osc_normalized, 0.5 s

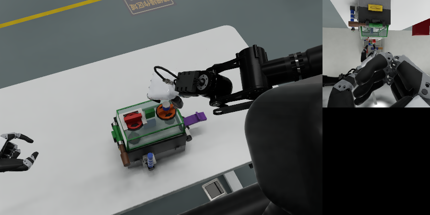R 458 -52 196, -9 6 -99, 73 69 -2, 41, tips -68 110 188, -75 173 205, -73 119 151, -92 124 140, -112 129 130. L 439 322 244, 14 -95 -27, 99 15 0, 32, tips 49 112 185, 52 180 196, 53 126 143, 74 131 135, 94 134 126. Camera -26 173 968, 51 -22 -83, -39 -92 0

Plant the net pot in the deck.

[0.002, -0.007, 0.145, 0.003, -0.003, -0.003, -0.02, 0.000, 0.000, 0.000, 0.000, 0.000, 0.000, 0.000, 0.000, 0.000, 0.000, 0.000, 0.000, 0.000, 0.000, 0.000, 0.000, 0.000, 0.000, 0.000, 0.000, 0.000, 0.23, 0.000, 0.000, 0.000, 0.000, 0.000, 0.000, 0.000, 0.000, 0.000, 0.000, 0.000, 0.000, 0.000, 0.000, 0.000]
